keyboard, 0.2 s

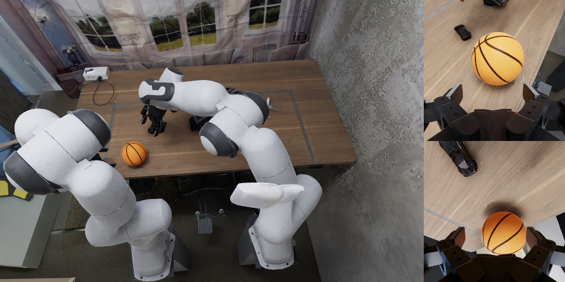R -315 998 660, -48 82 -32, 68 11 -73, 85. L -478 1014 519, 56 71 41, 58 2 -82, 85. Camera 1129, -1 86 51, 100 1 0

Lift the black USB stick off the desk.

R> a1 f4 w25 i5 q5 l4
